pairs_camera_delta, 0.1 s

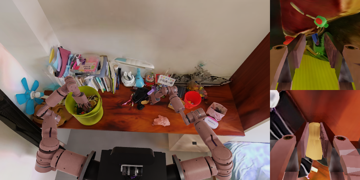R 127 105 1434, -26 30 92, 20 95 -25, 17. L -375 156 1233, 13 67 74, 98 0 -17, 29. Camera 1301, 0 -53 -85

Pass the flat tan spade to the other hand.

R: position x=+1 y=+1 z=-12 rotation rx=-2.8 ry=-2.2 rz=+6.2 grip=-17 | L: grip=+1
